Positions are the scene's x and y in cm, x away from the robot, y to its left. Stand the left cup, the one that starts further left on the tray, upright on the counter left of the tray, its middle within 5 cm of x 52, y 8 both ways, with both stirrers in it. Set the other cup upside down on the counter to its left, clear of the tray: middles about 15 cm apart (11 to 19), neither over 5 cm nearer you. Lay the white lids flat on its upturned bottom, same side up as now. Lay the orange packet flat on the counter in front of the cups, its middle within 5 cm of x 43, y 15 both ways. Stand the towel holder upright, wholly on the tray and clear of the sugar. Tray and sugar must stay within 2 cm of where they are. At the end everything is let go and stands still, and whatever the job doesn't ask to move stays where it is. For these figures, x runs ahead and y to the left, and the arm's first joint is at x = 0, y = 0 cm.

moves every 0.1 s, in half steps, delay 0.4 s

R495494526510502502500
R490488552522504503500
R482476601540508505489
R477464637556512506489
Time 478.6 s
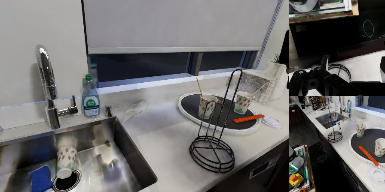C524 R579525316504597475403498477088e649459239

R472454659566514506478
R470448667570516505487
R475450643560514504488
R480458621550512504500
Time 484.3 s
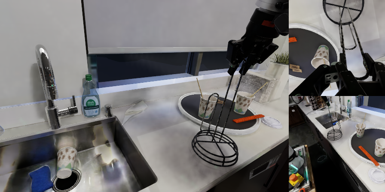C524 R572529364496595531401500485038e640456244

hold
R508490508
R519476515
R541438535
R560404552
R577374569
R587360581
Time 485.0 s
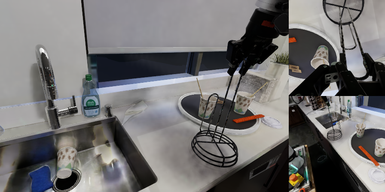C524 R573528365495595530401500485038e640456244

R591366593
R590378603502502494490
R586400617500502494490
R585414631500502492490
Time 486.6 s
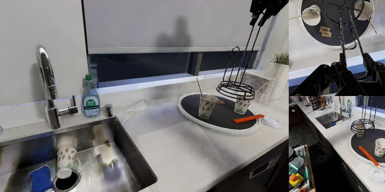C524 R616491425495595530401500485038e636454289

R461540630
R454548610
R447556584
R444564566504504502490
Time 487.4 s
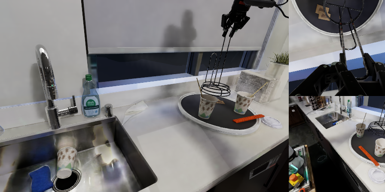C524 R606508461496596527402501482038e628476328

R482548503506508500490
R496540496504508498490
R506528492504508498490
R510520492504508498490
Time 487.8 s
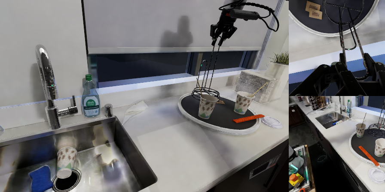C524 R597519465494596529402499482038e625479331

R510514492504506498490
R508512494504506498490
R508508496506506498490
R508506496506506498490
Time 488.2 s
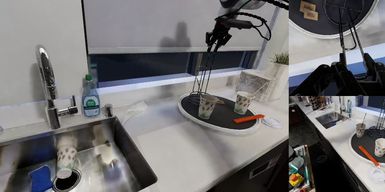C524 R596526466494596528401499483038e625479330

R508502496506506498490
R508500494504506498490
R508498496504506498490
R506496496504506498490
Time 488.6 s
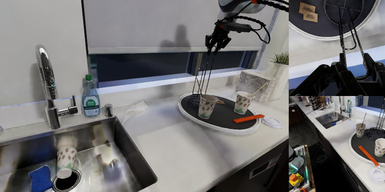C524 R596529466494596528401499483038e625478329

R506496498504506498490
R506496498504506498490
R506496498504506498490
R506496498504506498490
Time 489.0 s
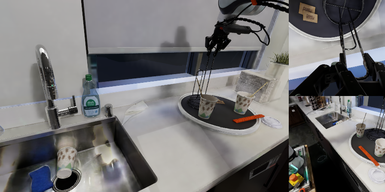C524 R596530465494596528401499483038e625477329

R506496498504506498526
R506496498504506498526
R504496496504504500526
R502498494502502500518
R502506494498500500509
R502510498
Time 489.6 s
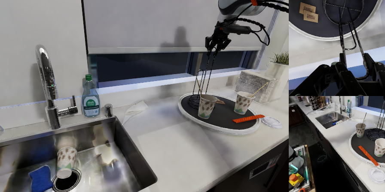C524 R596530466496595530401500485045e625477328

R502510502
R502508504
R500504504
R500502504
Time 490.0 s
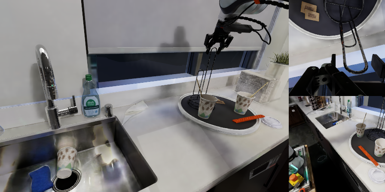C524 R596529464496595531401501486064e625475327

R498502504
R498502504
R498502504
R498500504
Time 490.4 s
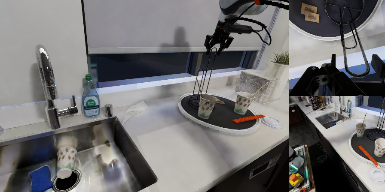C524 R597530464496595530401500486064e626475327

R500498504
R500498504
R500496504
R500498504
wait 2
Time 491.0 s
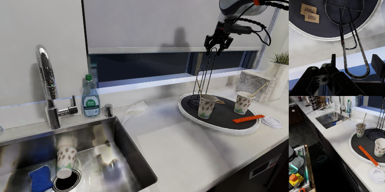C524 R597530464496595530401500486064e626475327

hold
hold
hold
hold
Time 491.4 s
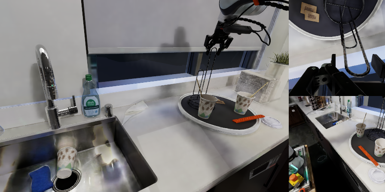C524 R597530465496595530401500486064e625476327

R500482494
R500466488
R505434476
R509410464500498500500
R532418449498484498500
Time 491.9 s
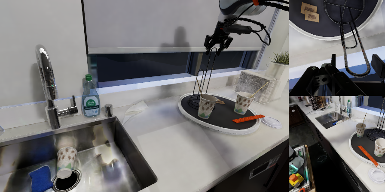C524 R597530465496595530401501485064e625476327

R554438436496470496500
R589490427490448492500
R615536418486432491500
R633568419484422489500
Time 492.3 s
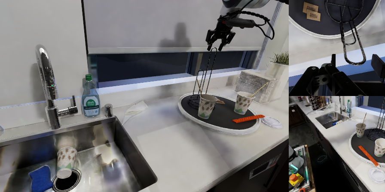C524 R598520462496595530401501483064e627474326

R641580423484416489500
R644580435484414489488
R644576447484412489488
R643572457484412489484
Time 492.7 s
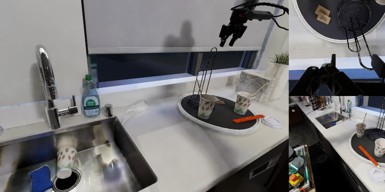C524 R615520456495597524411506454064e632469321

R641574469486412489493
R633582473486414491494
R627590475486414489500
R599578480490430488500
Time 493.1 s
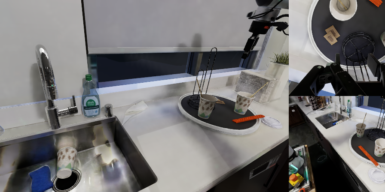C524 R640531449495599511442506419050e640469321

R572562485492446490500
R534534491496468494500
R510512496500482496500
R500500498502492498500
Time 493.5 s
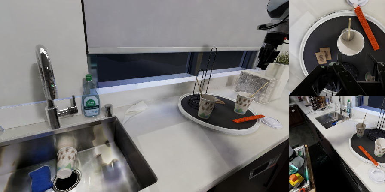C524 R662544445498600502481501402044e646471324

R498496498
R500496498
R500496498
R500496498
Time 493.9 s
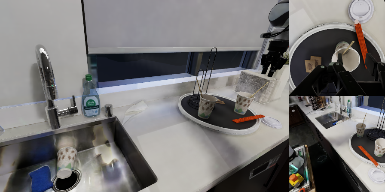C524 R666549444499600499495499400044e648473325

R500496498
hold
hold
R500502496
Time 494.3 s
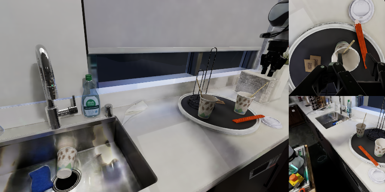C524 R666548444499600499496499400044e648473325

R500504494
R500504494
R500502496
hold
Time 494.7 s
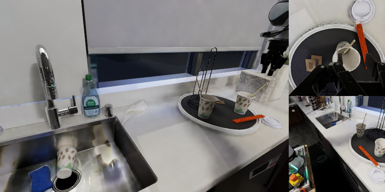C524 R666547444500600500496500400044e648473325

hold
hold
hold
hold
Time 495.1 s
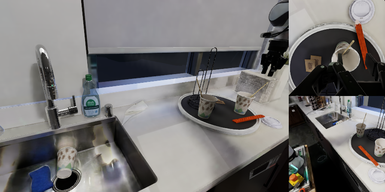C524 R666548443500600500496500400044e648472325

hold
R500516500
R500532498500504500500
R500564496498506500495
R500588492498508500495
R500598494498506500482
R500598498500504500486
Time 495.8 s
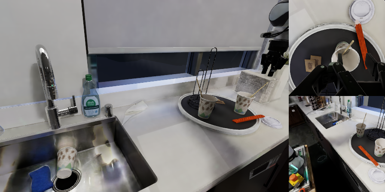C524 R667549443500600500496500400044e648472324

R500578502500502500488
R502560504
R502534506500502500493
R502516506500502500494
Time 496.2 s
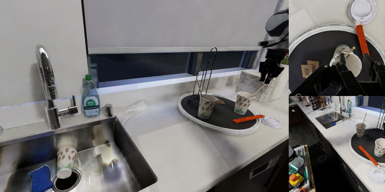C524 R666562442500600500494500400026e648473325

R502506508500502500489
R502504508500502500495
R502504508500502500490
R502502508500502500494
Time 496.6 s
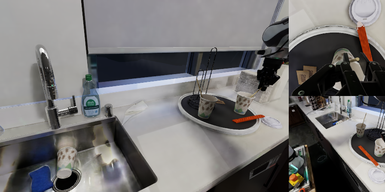C524 R666569441500600500494500400018e648474326

R502502508500502500490
R502500508500502500494
R502498508500502500494
R502496508
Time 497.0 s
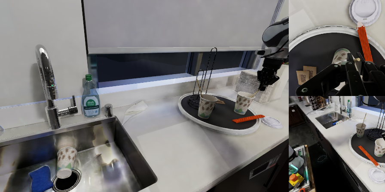C524 R666569441500600500493500400007e648474326

R502480508
R502466508
R502468506
R500474500
